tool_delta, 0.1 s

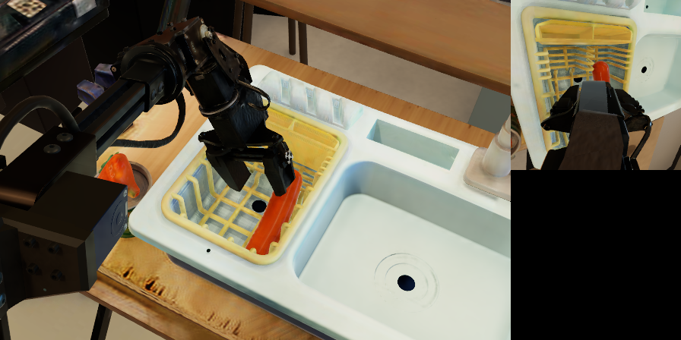R 4 506 372, 39 89 -23, 79 -46 -42, 46. Camera 597, 0 80 60, 100 0 0

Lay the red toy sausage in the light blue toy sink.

R499498523499498499501
